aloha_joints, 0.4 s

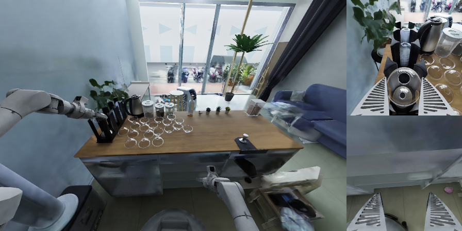R joints -68 1 0 -102 0 -54 -1, 436 -232 -193, 50 -1 -87, -2 -100 0, 119. L joints 17 73 18 -75 -64 56 -10, 675 598 216, 71 4 -71, 6 -100 0, 85. Base. Camera 50 23 657, 84 1 -55, 2 -100 1
[0.299, 1.269, 0.309, -1.309, -1.122, 0.978, -0.178, 0.71, -1.187, 0.014, 0.008, -1.782, 0.004, -0.942, -0.019, 0.99, 0.000, 0.000, 0.000]

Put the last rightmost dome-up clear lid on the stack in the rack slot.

[0.290, 1.267, 0.317, -1.298, -1.110, 0.973, -0.190, 0.74, -1.187, 0.014, 0.008, -1.782, 0.004, -0.942, -0.019, 0.99, 0.000, 0.000, 0.000]
